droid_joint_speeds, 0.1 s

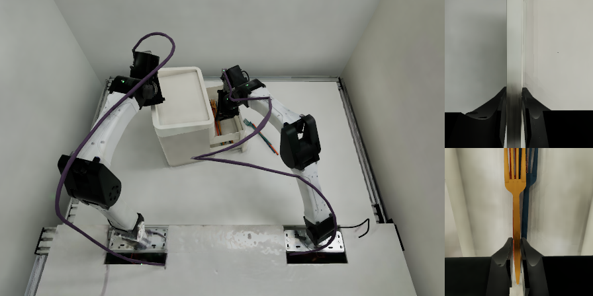R joints 31 132 120 -44 -14 27, 450 28 113, 33 46 -82, 21 -89 -42, 6. L joints -14 94 96 -50 -21 -20, 415 254 262, 69 18 -70, 25 -97 0, 15. Camera -175 12 950, 50 0 -87, 1 -100 0

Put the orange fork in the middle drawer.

[0.01, -0.03, -0.05, 0.06, 0.01, -0.02, 1.00, 0.01, 0.00, 0.00, 0.00, 0.00, 0.00, 1.00]
